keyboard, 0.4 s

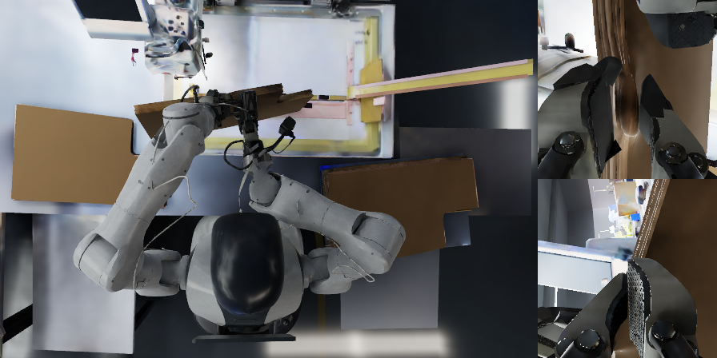R -25 1041 202, -22 15 97, 2 99 -15, 0. L -78 1016 197, 26 88 40, 10 39 -92, 10. Camera 1421, 4 100 0, 100 -4 0

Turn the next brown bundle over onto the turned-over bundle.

L> x10
